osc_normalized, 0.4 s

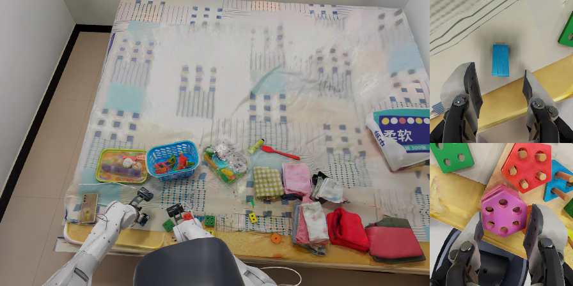R 341 71 72, 26 11 -96, 38 -92 -1, 46. L 415 272 74, 23 -17 -96, -58 -81 0, 46. Camera 55 -38 1428, 47 -3 -88, -6 -100 0

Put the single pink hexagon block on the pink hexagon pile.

[-0.011, 0.005, -0.029, 0.000, 0.000, 0.000, 0.38, 0.000, 0.000, 0.000, 0.000, 0.000, 0.000, 0.27]
